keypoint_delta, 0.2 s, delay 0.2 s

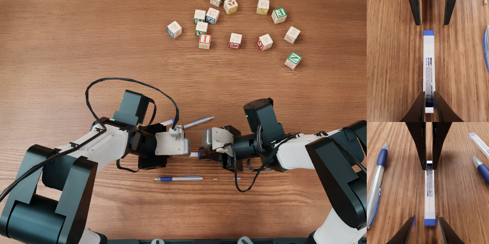R 56 875 207, -83 56 -1, 0 3 100, 22. L -24 880 210, 59 81 0, 0 0 -100, 10. Camera 898, 0 95 32, 100 0 0

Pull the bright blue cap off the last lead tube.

R500500500500499501500499501 L499504496500500504500500495
